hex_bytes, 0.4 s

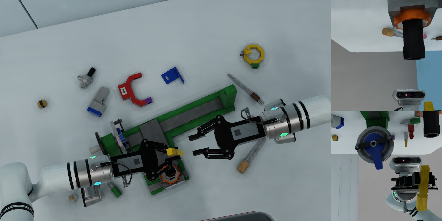R 63 820 160, -96 14 -24, 24 0 -97, 25. L 18 884 151, 96 13 24, -24 0 97, 12. Camera 1063, 0 96 27, 100 0 0

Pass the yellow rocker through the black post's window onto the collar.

8877FB9398008008009CF800800800800800800FFF
